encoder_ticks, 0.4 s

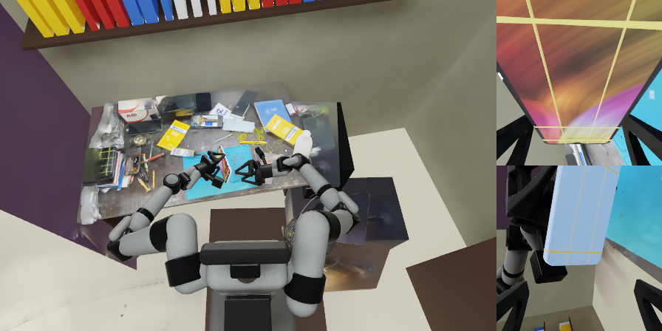R joints -25 33 -38 -86 99 61 -20, 410 30 123, -5 97 -25, 8 -24 -97, 89. L joints -11 56 -30 -108 -49 -21 -11, 489 120 100, 59 -66 -47, -32 34 -88, 76. Camera -117 -20 1213, 47 2 -88, -1 -100 -2
1760,2421,1618,1064,3171,2742,1825,89,1925,2688,1708,819,1493,1807,1924,76

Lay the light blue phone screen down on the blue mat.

1787,2364,1636,1146,3258,2711,1847,89,1945,2627,1740,904,1488,1715,2049,35
